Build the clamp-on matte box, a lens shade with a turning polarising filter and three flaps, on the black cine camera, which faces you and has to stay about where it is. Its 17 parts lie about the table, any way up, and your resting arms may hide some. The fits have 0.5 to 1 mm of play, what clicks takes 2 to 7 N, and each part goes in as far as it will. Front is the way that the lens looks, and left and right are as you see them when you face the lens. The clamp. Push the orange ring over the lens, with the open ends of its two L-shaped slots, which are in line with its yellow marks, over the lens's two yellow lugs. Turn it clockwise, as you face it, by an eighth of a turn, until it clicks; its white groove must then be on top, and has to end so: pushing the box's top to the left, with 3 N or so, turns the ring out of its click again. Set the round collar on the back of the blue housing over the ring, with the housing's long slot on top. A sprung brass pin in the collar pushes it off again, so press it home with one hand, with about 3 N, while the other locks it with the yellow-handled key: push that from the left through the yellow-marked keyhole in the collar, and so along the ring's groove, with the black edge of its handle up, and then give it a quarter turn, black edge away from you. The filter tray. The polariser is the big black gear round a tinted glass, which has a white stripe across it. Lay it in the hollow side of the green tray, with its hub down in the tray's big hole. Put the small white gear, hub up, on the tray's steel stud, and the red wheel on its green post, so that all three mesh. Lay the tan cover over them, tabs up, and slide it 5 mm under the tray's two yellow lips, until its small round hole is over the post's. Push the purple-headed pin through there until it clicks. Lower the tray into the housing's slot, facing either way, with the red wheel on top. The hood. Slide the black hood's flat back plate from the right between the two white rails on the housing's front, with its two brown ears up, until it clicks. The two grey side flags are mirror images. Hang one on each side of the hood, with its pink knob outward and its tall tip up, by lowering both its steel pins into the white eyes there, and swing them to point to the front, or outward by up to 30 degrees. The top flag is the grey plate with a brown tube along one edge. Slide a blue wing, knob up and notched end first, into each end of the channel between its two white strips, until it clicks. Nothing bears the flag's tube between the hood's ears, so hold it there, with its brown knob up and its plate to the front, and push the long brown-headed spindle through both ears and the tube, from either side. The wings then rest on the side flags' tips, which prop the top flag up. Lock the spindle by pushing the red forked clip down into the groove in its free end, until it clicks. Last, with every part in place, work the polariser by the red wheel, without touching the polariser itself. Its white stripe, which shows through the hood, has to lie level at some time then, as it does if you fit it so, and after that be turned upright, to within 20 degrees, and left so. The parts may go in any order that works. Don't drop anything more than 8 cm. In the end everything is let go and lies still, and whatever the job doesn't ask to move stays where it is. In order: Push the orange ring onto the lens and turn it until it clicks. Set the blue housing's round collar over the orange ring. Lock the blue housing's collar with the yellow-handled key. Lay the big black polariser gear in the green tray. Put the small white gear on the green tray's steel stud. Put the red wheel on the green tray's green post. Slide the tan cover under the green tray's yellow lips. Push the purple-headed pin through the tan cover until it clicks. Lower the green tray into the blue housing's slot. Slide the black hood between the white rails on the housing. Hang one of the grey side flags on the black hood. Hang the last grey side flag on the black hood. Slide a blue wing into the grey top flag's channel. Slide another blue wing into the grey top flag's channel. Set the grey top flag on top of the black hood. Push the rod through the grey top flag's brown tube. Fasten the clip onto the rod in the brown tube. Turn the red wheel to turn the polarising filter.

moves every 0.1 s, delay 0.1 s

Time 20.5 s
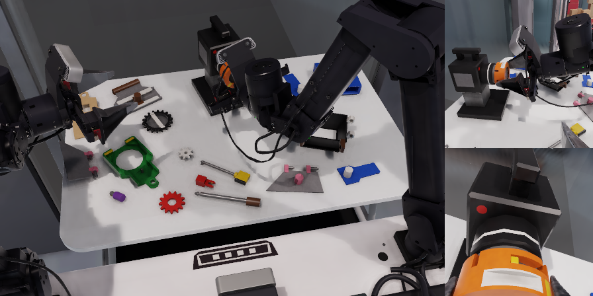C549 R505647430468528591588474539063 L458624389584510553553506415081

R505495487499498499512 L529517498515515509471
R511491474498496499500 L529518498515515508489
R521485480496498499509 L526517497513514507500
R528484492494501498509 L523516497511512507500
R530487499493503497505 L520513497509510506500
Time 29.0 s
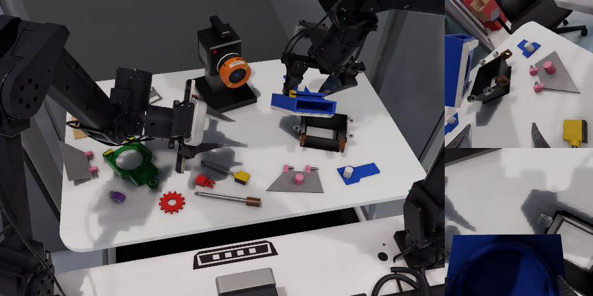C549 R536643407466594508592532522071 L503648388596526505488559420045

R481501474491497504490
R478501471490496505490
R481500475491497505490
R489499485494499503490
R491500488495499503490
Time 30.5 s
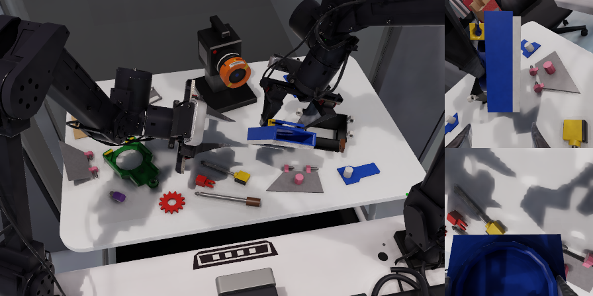C549 R525647390460590485588543520071 L503648388596526505488559420045

R496497497
R496497498
R496497498
R496496498
R497497498
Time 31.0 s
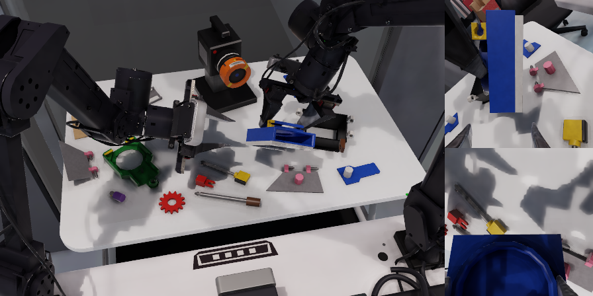C549 R524647389459590485588543520071 L503648388596526505488559420045

R498497499
R499498500
hold
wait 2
L508503500500501499500
L515505500
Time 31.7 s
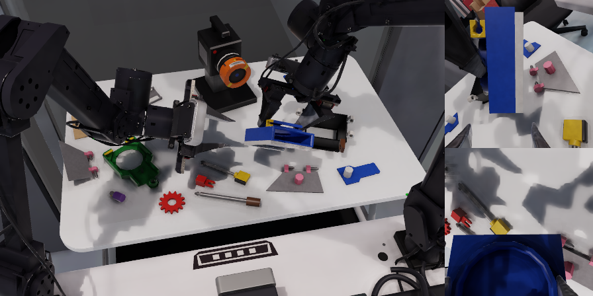C549 R524647389458589484587544520071 L503649388597526505488559420045

L518504500
L513501502
L510501502
L509501501
L509500501
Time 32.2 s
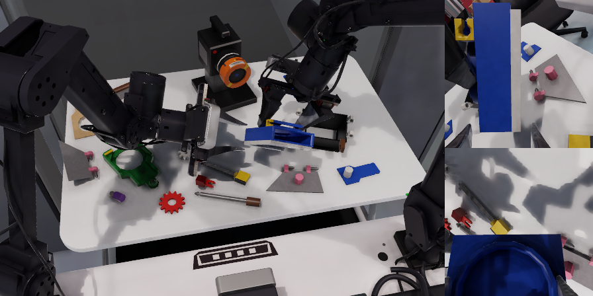C549 R524647389458589484587544520071 L509651388597525504488558420045

L509500501
L506500501
L506500501
L507500501
L507500500
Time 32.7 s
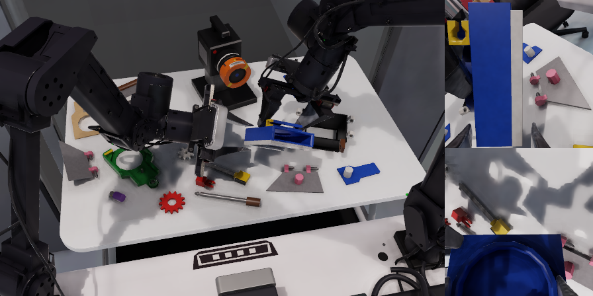C549 R524647389458589484587544520071 L512651388597525504488558420045

L504500500500500499475
L501499501501500499475
L501498501501500499487
L501499501500501500489
L501499500500501500489
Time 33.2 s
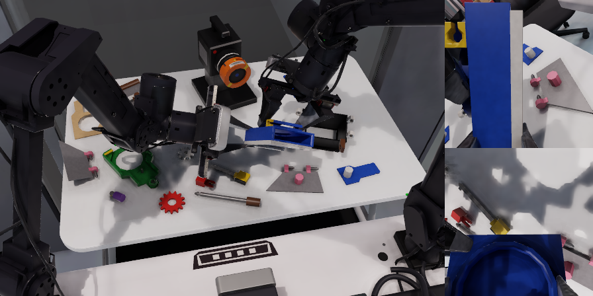C549 R524647389458590484587544520071 L513652388597525504488558420031

L500499500500500500489
hold
hold
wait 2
R500500499500500500514
R500500499500500500512
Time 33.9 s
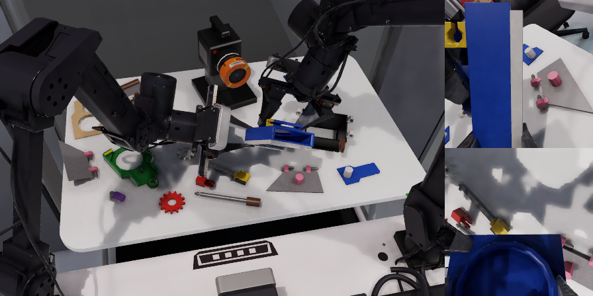C549 R524647389458589484587544520072 L513652389597525504488558420031

R500500500500500500508
R502502501
R502502501
R502502501
R508489504
R515475507
R514476506
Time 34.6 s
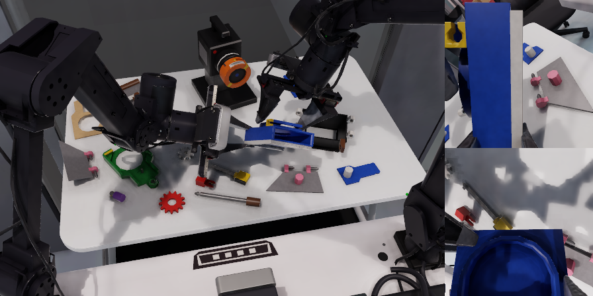C549 R525644390458589484587545519081 L513652389597525504488558420031

R511483504496504502460 L495498499496497500490
R509488506491508505460 L490497499492492501490
R506491506487512508472 L489497501488488503490
R502495502486513509490 L492497503486486503490
R500496500485514510500 L494499502484485502490
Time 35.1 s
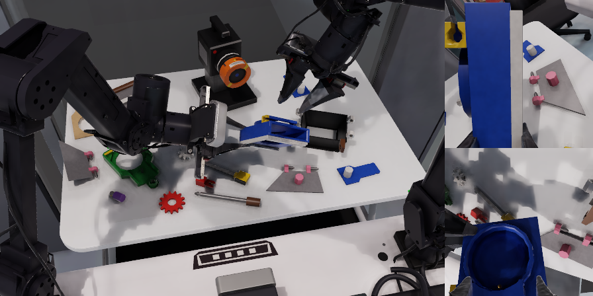C549 R529636394450585481586552505041 L510650388596528510495549413031

R500496501485515510500 L495501501483485502490
R500497501485515510500 L496499501483485501490
R500496501485515510500 L495498501484485501490
R499496502485515510500 L495499500483485500490
R499496502485515510500 L495499500483485499490
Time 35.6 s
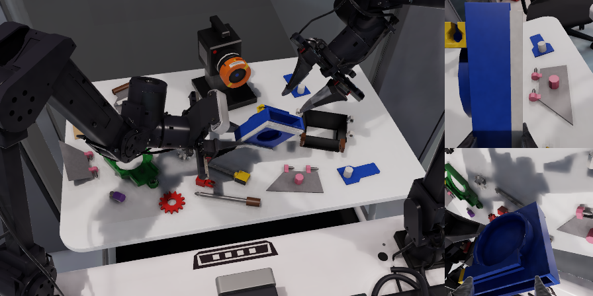C549 R530635395434571478575561472040 L508649387591534523515525404031

R499496503485515511500 L496499500484484499490
R499496504485515511500 L496499500484484499490
R499496504485515511500 L496499500484484498490
R499495505486515510500 L495499500484484497490
R498495505486516510500 L496499499485484496490
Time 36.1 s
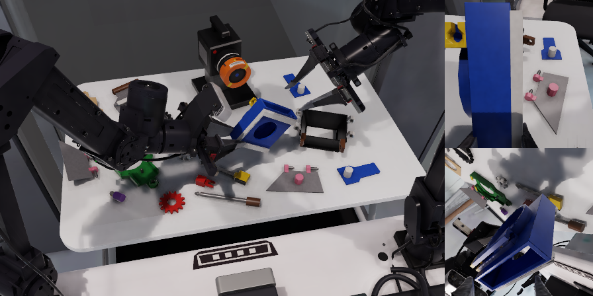C549 R531634396419556481555560443040 L506648385586539534537499407031

R497495505486516511500 L496498499485483496490
R496495505486516511500 L496497500486483495490
R495495505486515511500 L496497501486483494490
R493496505486515511500 L496498500486483494490
R492496505486515511500 L497496500487483493490
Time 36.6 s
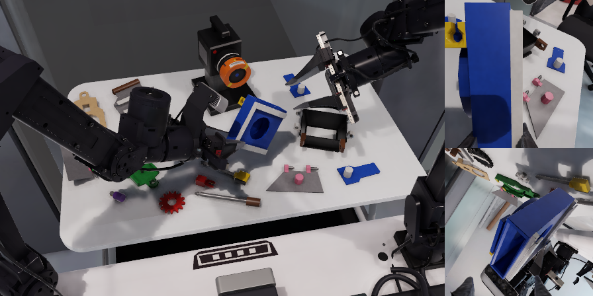C549 R529634398409541491530550419040 L505647382579542544557475422031

R495496504491510508500 L497496500488483493490
R497495504496504505500 L497497500488483492490
R499496501 L497496500488483491490
R499497500 L497495501488482491490
R499497499 L499493502489482490490
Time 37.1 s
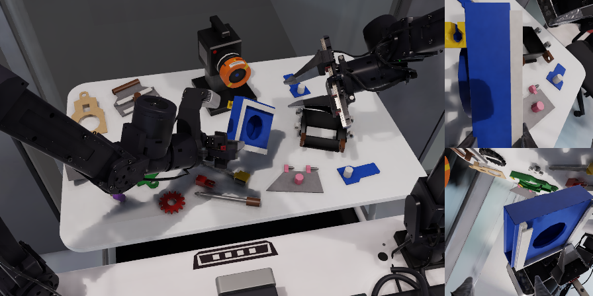C549 R528634399406534499517544412040 L505646380573544553569452445031

R499497499 L499495501489483490490
L500496501489483489490
L500495502490483489490
L507492503492485489490
L513489503493488490490
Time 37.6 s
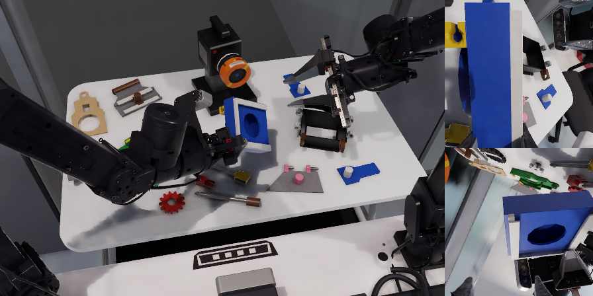C549 R528633399405533498517543411040 L506645378566544561569433472031

L510490504497493493490
L509494506500496497490
L509497508501498500490
L511495508
L509496507
